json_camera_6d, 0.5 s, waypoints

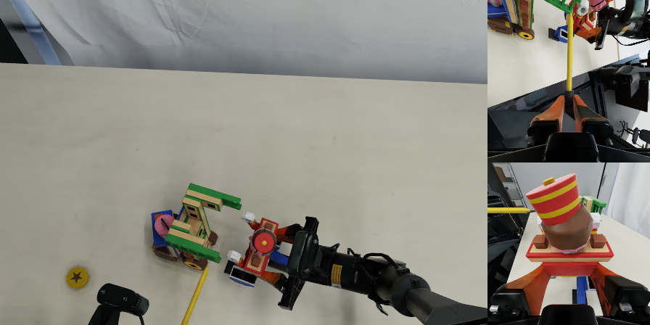R 36 164 867, -86 -9 50, 34 -85 42, 67. L -115 292 723, 59 28 76, 79 2 -62, 16. Camera 989, 0 -46 -89
{"right": {"position": [0.036, 0.164, 0.867], "rotation": [-0.387, -0.527, -0.757, 0.335, -0.845, 0.417], "gripper": 0.067}, "left": {"position": [-0.115, 0.292, 0.723], "rotation": [0.185, -0.961, 0.207, 0.787, 0.018, -0.617], "gripper": 0.016}}

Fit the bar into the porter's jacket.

{"right": {"position": [0.034, 0.164, 0.865], "rotation": [-0.372, -0.533, -0.760, 0.334, -0.841, 0.426], "gripper": 0.026}, "left": {"position": [-0.115, 0.292, 0.723], "rotation": [0.184, -0.961, 0.207, 0.787, 0.018, -0.617], "gripper": 0.000}}
